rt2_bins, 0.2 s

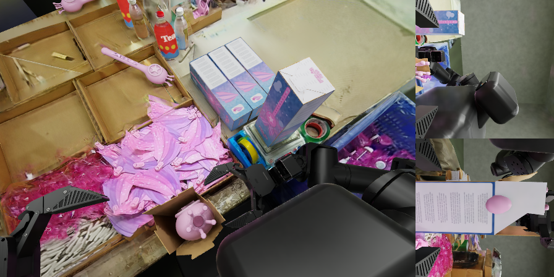R 179 38 231, 0 100 2, 100 0 0, 108. L 189 163 476, -20 -98 -5, -98 20 1, 108. Camera 156 53 780, 32 -17 -93, -46 -89 0

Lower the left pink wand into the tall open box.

0 128 121 128 128 128 128 0 128 130 130 128 128 128 1
